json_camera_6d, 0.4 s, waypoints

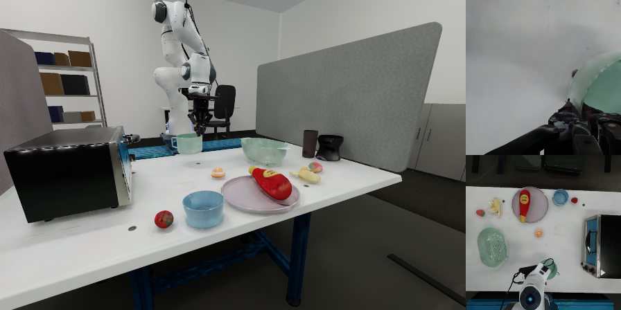R -167 -88 1026, -6 97 24, -78 10 -62, 4. Camera 325, 0 -96 -27
{"arm": {"position": [-0.167, -0.088, 1.026], "rotation": [0.623, 0.223, -0.750, -0.780, 0.103, -0.618], "gripper": 0.004}}

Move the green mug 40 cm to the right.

{"arm": {"position": [-0.316, -0.072, 0.988], "rotation": [0.626, 0.219, -0.748, -0.778, 0.104, -0.620], "gripper": 0.000}}
